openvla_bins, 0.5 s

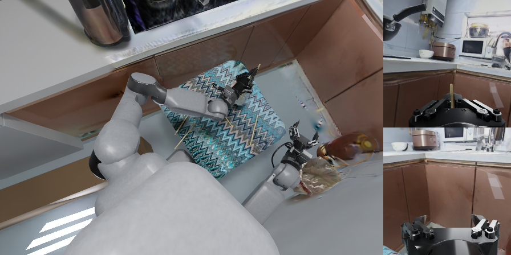R 540 -7 908, 57 -68 46, 80 57 -16, 88. L 320 -288 949, 69 -71 16, 72 63 -31, 5. Camera 1148, 0 -26 -96

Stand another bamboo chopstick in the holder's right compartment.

128 128 128 128 128 128 255 129 145 174 128 128 128 0
